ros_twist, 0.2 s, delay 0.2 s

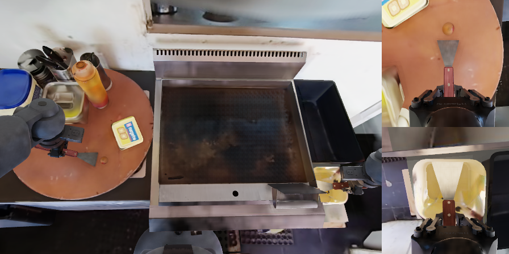R 277 -640 63, -1 -21 -98, 100 -9 0, 26. L 404 410 128, 3 24 -97, -100 8 -1, 22. Camera 149 0 965, 39 -5 -92, -2 -100 5

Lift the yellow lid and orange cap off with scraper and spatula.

right_twist: {linear: {x: 0.000, y: 0.000, z: 0.000}, angular: {x: 0.00, y: 0.00, z: 0.00}}
right_gripper: {position: 0.000}
left_twist: {linear: {x: -0.011, y: 0.069, z: -0.075}, angular: {x: -0.80, y: 0.03, z: 0.17}}
left_gripper: {position: 0.000}
